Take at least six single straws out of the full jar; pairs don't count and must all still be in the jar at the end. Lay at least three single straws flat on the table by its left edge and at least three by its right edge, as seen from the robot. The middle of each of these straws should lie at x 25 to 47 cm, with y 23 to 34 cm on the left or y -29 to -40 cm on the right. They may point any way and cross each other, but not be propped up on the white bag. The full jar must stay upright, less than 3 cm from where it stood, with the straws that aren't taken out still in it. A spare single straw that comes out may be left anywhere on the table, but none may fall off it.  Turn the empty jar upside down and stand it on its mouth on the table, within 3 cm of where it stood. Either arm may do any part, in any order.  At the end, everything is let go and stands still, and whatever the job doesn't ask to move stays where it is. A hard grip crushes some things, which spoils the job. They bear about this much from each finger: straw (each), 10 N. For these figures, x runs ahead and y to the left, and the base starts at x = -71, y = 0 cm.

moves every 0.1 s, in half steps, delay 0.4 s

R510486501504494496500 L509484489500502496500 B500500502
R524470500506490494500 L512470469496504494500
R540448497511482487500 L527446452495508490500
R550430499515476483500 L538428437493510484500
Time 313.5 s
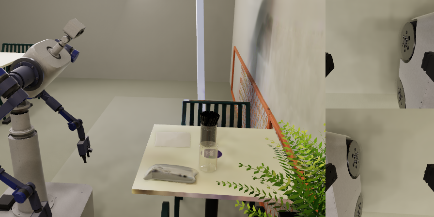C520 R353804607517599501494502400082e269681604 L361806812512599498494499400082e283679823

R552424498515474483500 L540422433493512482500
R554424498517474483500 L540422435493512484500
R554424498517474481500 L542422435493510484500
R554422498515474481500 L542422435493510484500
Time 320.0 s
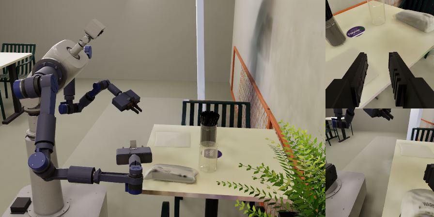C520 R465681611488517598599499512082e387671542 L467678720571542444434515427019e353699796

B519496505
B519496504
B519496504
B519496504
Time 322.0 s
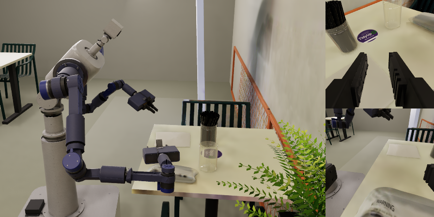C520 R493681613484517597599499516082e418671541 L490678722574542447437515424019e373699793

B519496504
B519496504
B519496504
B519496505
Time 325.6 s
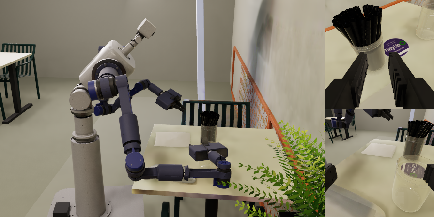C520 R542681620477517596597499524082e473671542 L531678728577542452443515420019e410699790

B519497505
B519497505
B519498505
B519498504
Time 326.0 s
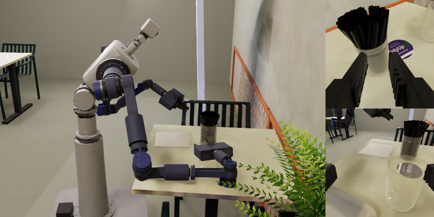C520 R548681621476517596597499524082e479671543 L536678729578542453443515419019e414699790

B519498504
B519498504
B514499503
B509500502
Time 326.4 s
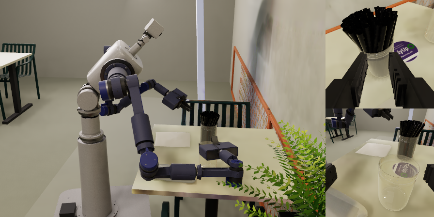C520 R553681622475517595597499525082e486671543 L541678730578542454444515419019e418699790

hold
hold
hold
hold
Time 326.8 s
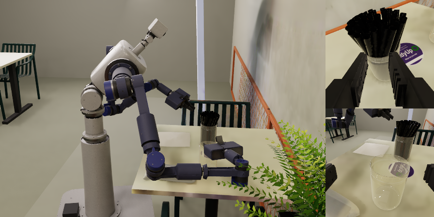C520 R558681622475517595597499526082e491671543 L545678730578542454444515418019e422699790

R507538507500502500500e502512514
R513620528e506538549
R500678552e511554576
R485646555502498504500e508544565
R490564529e506518531
R499510508
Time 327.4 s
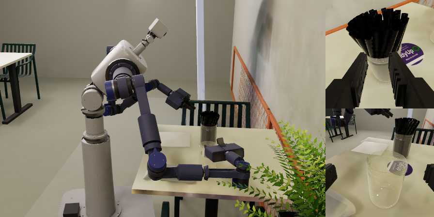C520 R560688624475517595597499525082e492673546 L545678731578542454444515418019e422699790

hold
hold
hold
R501500512
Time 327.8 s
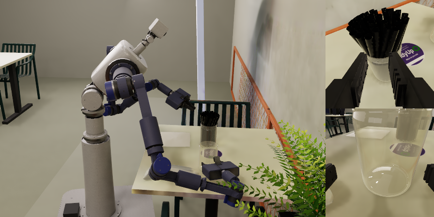C520 R558712632474517595596501526082e493680556 L545678731579542454445515418019e422699790

R501502524502500500500
R501502528
R501500528504500500500
R501500526
R501500526504500500500
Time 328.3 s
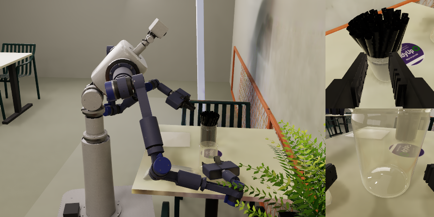C520 R559712633474516595597500526082e494680557 L545678731579542454445515418019e422699790

R499500522
R500500520504500502500
R500502516
R501500510502500500479
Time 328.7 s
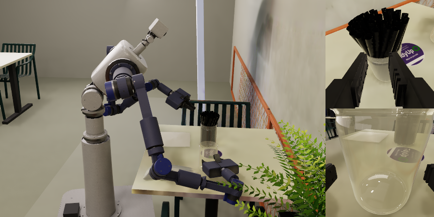C520 R559712639474514596597500526082e494682560 L545678731579542454445515418019e422699790

R502500502500500500479
R500500500500500500488
hold
hold
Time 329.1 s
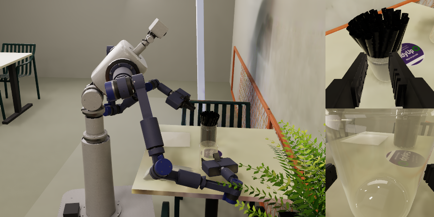C520 R559712642474511596597500526078e494683562 L545678731579542454445515418019e422699790

hold
hold
hold
R500466500510500503500
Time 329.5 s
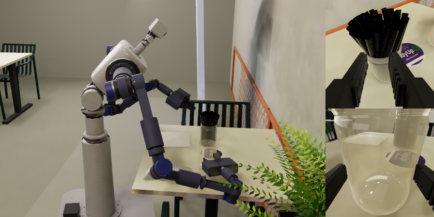C520 R559712642474511596597500526063e494683562 L545678731579542454445515418019e422699790

R500434500520500504500
R500456500512500501500
R500490502
hold
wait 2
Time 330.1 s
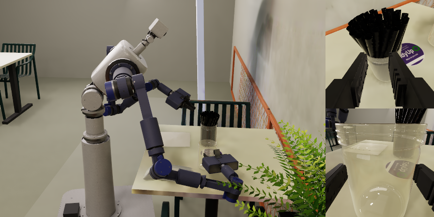C520 R559704643474504597597500526062e494683563 L545678731579542454445515418019e422699790

R502512502498492500520
R505522505494486499520
R507520507494486499510
R507520507492486497500
R509524509492484497500
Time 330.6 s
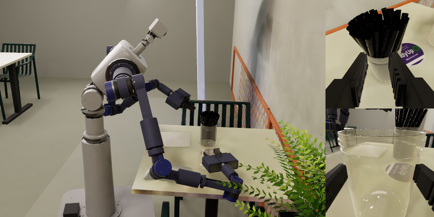C520 R559704643473504596596500527067e495683563 L545678731578542454445515418019e422699790

R507520507494486497500
R500508516496494500500
R493504521
R489504521
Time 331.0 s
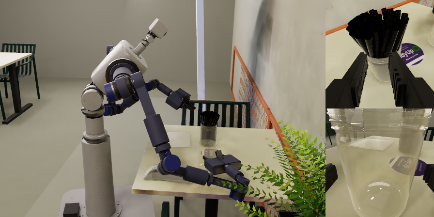C520 R560709644464509593593500537081e503681567 L545678731578542454444515418019e422699790

R492504517
R495502507502500500480
R498500502500500500480
R500500500500500500489
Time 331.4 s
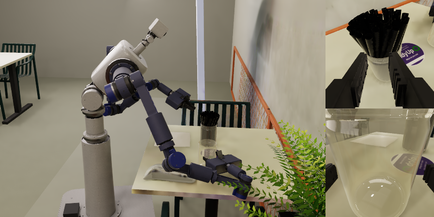C520 R560711647459512591591500541081e507679571 L545678731579542454445515418019e422699790

hold
hold
hold
hold
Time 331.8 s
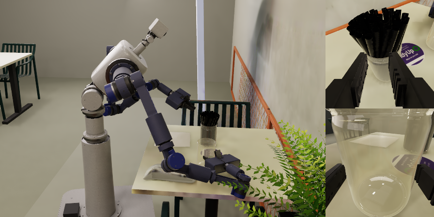C520 R559712649459511591591501541064e506680571 L545678731579542454445515418019e422699790

R503468478510500503500
R508434455517500508500
R506456468511500505500
R501490490
hold
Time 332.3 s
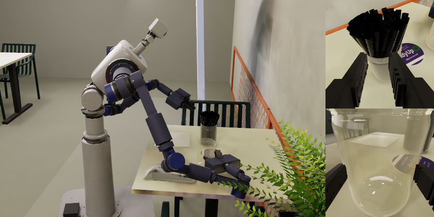C520 R559711648459510591591500541063e506680571 L545678731579542454445515418019e422699790

hold
R497510508498504500519
R494518515494510497519
R492522517492512497510
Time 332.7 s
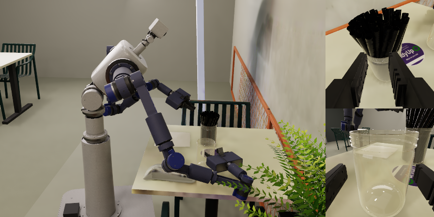C520 R560703643459502591591500541063e506680569 L545678731579542454445515418019e422699790

R493516511494510499500
R493516511496510500500
R492520515494512497500
R490522517492512497500
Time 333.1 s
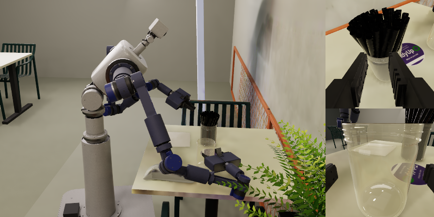C520 R559706646463505593593500537081e503681568 L545678731579542455445515418019e422699790

R493518511494508497500
R492510515
R493506523
R493506527
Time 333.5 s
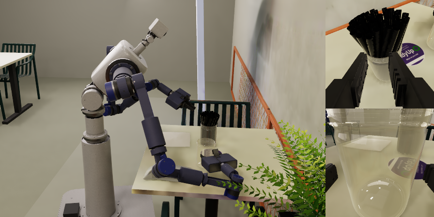C520 R558710649471510595596500529081e496684566 L545678731579542455445515418019e422699790

R494502515
R498500504500500502480
R500500500500500502480
R500500500500500500489
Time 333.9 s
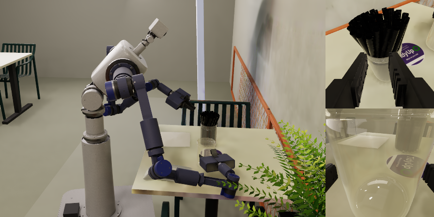C520 R557711652474512596596499526081e493685565 L545678731579542455445515418019e422699790

hold
hold
hold
hold
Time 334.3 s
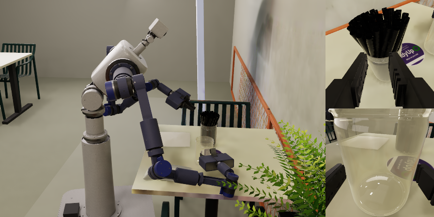C520 R556711654474511596596500527064e493686566 L545678731579542455445515418019e422699790

R504468484510500503500
R508434471520500504500
R507456475514502504500
R506490485
R503500488
R503500488
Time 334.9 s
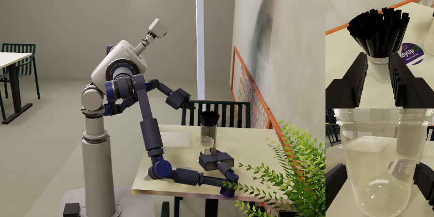C520 R556707652473507596596500527063e493686566 L545678731579542455445515418019e422699790

R503500490
R503500490
R501500492
R501500492
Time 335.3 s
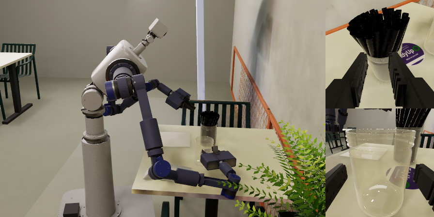C520 R558704649474503597597501526063e493685565 L545678731579542455445515418019e422699790

R503500492
R503500494
R500500496
R501500494
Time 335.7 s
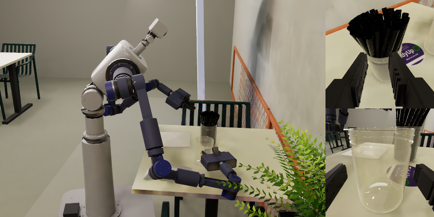C520 R558704647474503596596501526063e493685564 L545678731579542455445515418019e422699790

R501500494
R500500496
R502500496
R503500494
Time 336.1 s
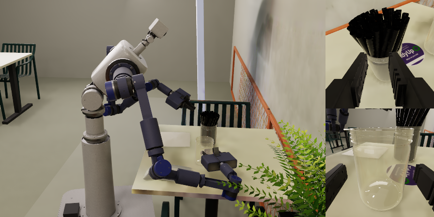C520 R558704646474503596596501526063e494684564 L545678731579542455445515418019e422699790

R501500494
R500500496
R500500496
R503500494
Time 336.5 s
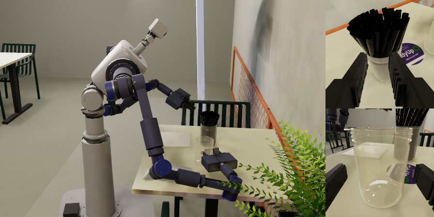C520 R558704645474503596596501526063e494684563 L545678731579542455445515418019e422699790

hold
hold
hold
hold
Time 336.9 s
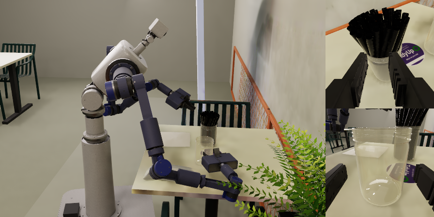C520 R558704644474503596596501526063e494684563 L545678731579542455445515418019e422699790

hold
R500502502500498498519 L499508490500502500488
R500502502498498498519 L496514481498504500488
R500504502498498500510 L495516477498504500495
R500504504 L495518477
R502504504498498500500 L495518477498502502500
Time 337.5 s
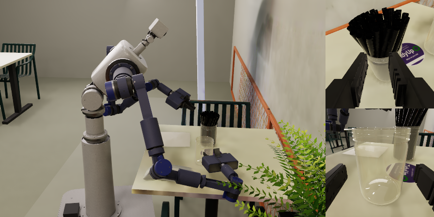C520 R559704643474503596596500526067e494684563 L545679731579542454445515418015e422699790

R502504504498496500500 L495518477498504502500
L498510484
R500502502498498498500 L498512486498502500500
R500504502 L496516479498504500500
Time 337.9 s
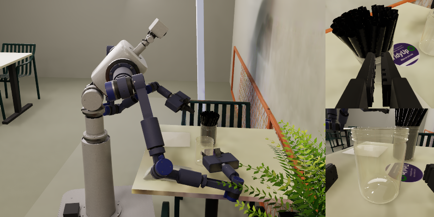C520 R559704643473504596596500527081e495683563 L544682726577541452442514419005e420699790

R500506504498498498500 L497518477
R502504504498496498500 L497516477498504500500
R502504502 L495516477
R502504502496498500500 L495516477498504502500
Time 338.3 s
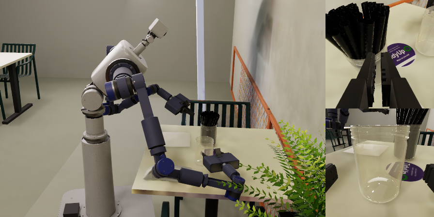C520 R559705644472505596596500528081e497683564 L544685722576541450441512420005e419699790

R500504504 L495518477
R500504502 L498514482498502500500
R502504502498498498500 L498512482498504500500
R502504504 L498516480
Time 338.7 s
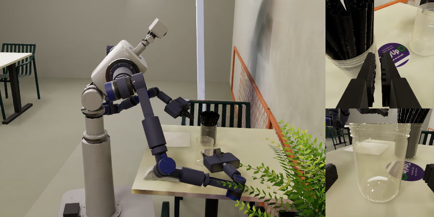C520 R560705644470506595595500530081e498683565 L543688717575540447439511422005e418699790

R502504504498496500500 L499516478498504500500
R500506504 L497518477
R500504504498496498500 L497516475498504500500
R500504502 L497516475496504502500
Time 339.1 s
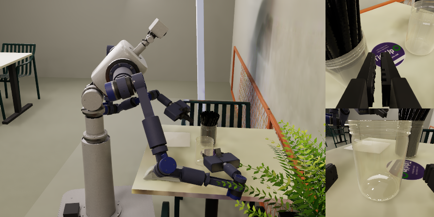C520 R560706645469507595595500531081e499682565 L542692713573540445437510423005e418699789

R502504502498498498500 L499516478
R502504502 L500514484498502500500
R502504504498498500500 L500512482498504500500
R500504504496498500500 L499514478
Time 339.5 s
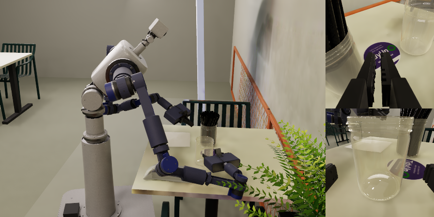C520 R560707646467508594594500533081e500682566 L542695708572539442435509425005e418699789

R500504504 L499516476498504500500
R500504502498496498500 L499516476
R502504502 L501516478498504502500
R502504504498498500500 L501516478
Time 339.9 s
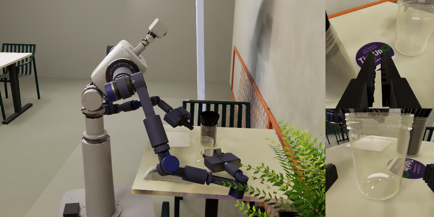C520 R560707646466510594594500534081e501681566 L541699704570539440433507426005e418699789

R502504504496498500500 L501514476498504500500
R502504502 L500512480
R500504502498498498500 L502512482498504500500
R500504502 L503514478
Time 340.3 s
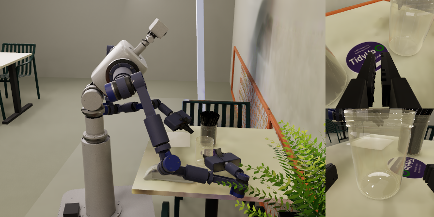C520 R560708647465511593594499535081e503681567 L541702699568538438431506428005e419699788

R500504504498496500500 L503514476498504500500
R502504504 L503514476
R502504504 L505514478498502500500
R500504502498498498500 L504512480498504500500
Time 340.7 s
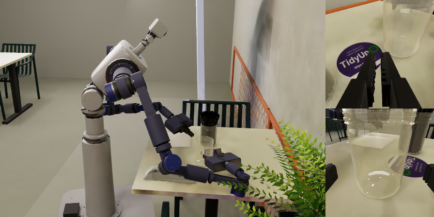C520 R560709647464513593593499536081e503681567 L541705694567537435429504429005e421699788

R500504502 L504512482
R502504502498498498500 L502510484498502500500
L501506490
L503504492
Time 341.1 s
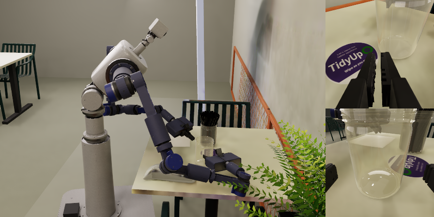C520 R561709648463513592593500538081e505680568 L542708690565536433428504431005e423699787

R500502502498498500500 L503506488500502500500
L503506488
R500502502 L505506491498502500500
L505506491
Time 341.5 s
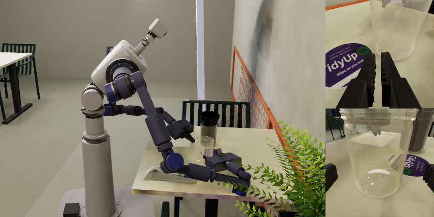C520 R561710648462514591592499538081e505680569 L543710687564536432427503432005e425699786

R500502502498498500500 L505504491
L503504492
R502502502 L503504492500502500500
L503504494
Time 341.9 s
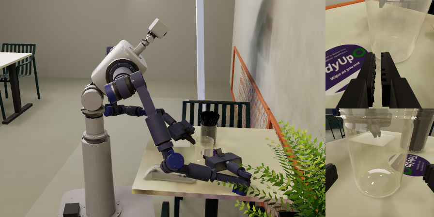C520 R561710648462515591592499539081e506680569 L543711685563535431426502433005e427699786

L503502494
L501502494
L500502496
R500502502498498500500 L502502496498502502500
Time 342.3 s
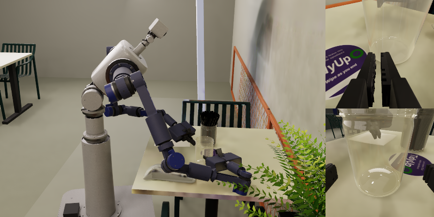C520 R561710648461516591592500539081e506680569 L544712683563535431425502434005e428699785

L502502496
L502502496
L500502496
L500502496
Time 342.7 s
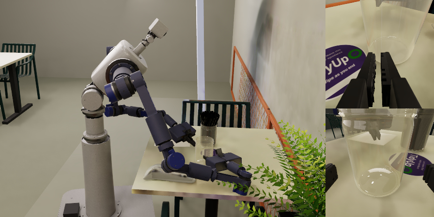C520 R561711649461516591592500540081e506679569 L544713682562535430425502434005e429699785

L502502496
L502502496
L500502496
R500502500 L500502496
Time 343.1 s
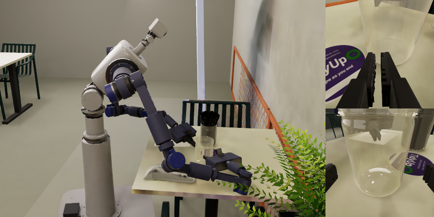C520 R561711649460516590592500540081e507679569 L544714681562535430425501434005e430699785

L502502496
hold
hold
hold
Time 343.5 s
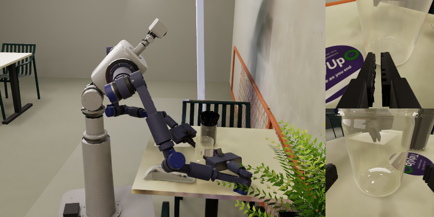C520 R561711649460516590592500540081e507679569 L545714680562535429424501435005e430699785

hold
R500500502 L500500498
R499500506 L502500496500502500500
R497500506 L504500497
R498500504 L504500497
R498500504 L502502498
R498502504 L502502496
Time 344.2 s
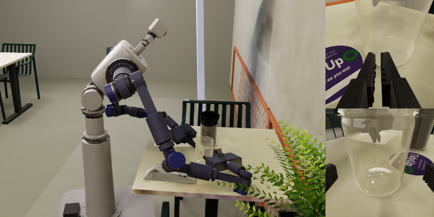C520 R561711649460516590591500540081e507679570 L545714680561535429424501435005e431699784

R497502506 L502502496
R499500506502498500500 L504500497
R498500504 L504500497
R498500504 L502500496
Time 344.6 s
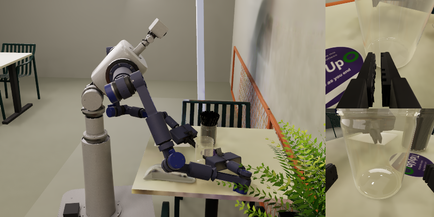C520 R560711650460516590591500541081e507680570 L546715679561535429424501435005e432699784

R497500506 L502500498
R497500506 L502502498
R498502504 L504502497
R500500504 L504502497
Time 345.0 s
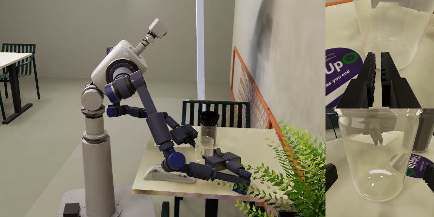C520 R560711651459516590591500541081e507680571 L546715679561535429424501435005e433699784

R500500504 L502500496
R497500506 L502500496
R498500504 L502500496
R498502504 L502500498
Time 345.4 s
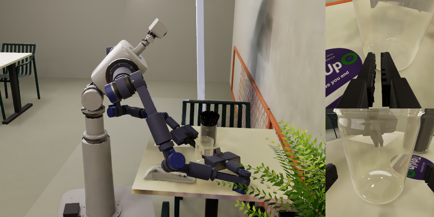C520 R560711652459516590591499541081e507680571 L547715678561535429424501435005e433699783

R498502504502500502500 L502500498
R497500506 L502500496
R497500506 L502502496
R497500506 L504500497
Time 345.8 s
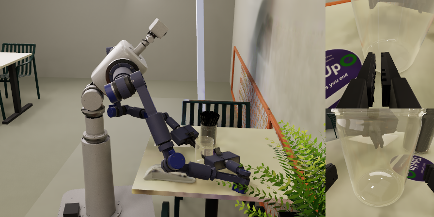C520 R559711652459516590591499541081e506680571 L547715677561535429424501435005e434699783

R498500504 L504500497
R498500504 L502500496
R497500506 L502502496
R497502506 L504502498
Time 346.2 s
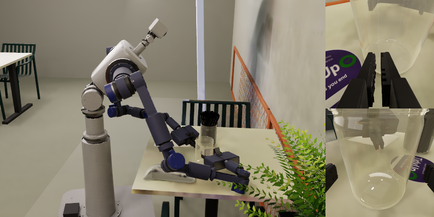C520 R559711653459515590591500542081e506681572 L548715677561535429424501435005e434699782

R498502504 L504500498
R500500504 L502500496
R497500506502500500500 L502500496
R497500506 L504500497498500500500
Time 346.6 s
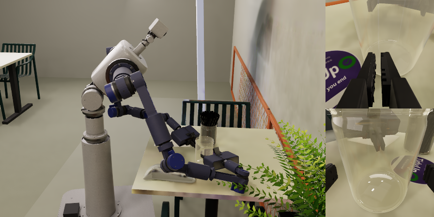C520 R558711654459515590591500542081e506681572 L549716676561535429424501435005e435699782

R498500504 L504500498
R498500504 L502502498
R498500504
R498500504
